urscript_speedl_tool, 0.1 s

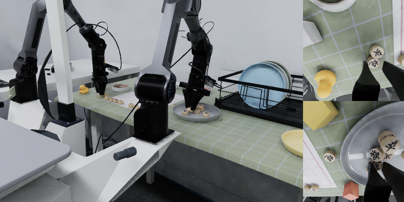R 154 340 998, -18 98 -8, 61 5 -79, 23. L -243 345 1234, 0 100 0, 51 0 -86, 33. Camera 372, 0 30 95, 100 0 0

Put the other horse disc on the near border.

speedl(in_tool([-0.014, -0.005, -0.084, 0.01, 0.04, -0.02]), a=5) # right
rq_move(214) # right
speedl(in_tool([0.000, 0.000, 0.000, 0.00, 0.00, 0.00]), a=5) # left
rq_move(172) # left
